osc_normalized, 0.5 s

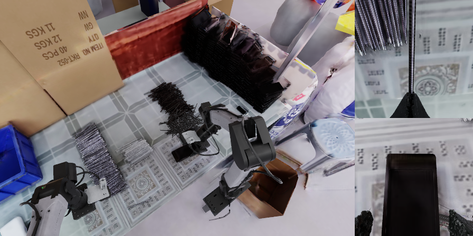R 245 -244 47, 7 63 -77, 99 -12 0, 72. L 270 206 80, -1 1 -100, -99 11 1, 3. Camera 9 -16 861, 42 -30 -86, -57 -82 0

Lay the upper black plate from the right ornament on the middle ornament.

[0.004, 0.008, -0.046, 0.000, 0.000, 0.000, -0.54, 0.000, 0.000, 0.000, 0.000, 0.000, 0.000, 1.00]
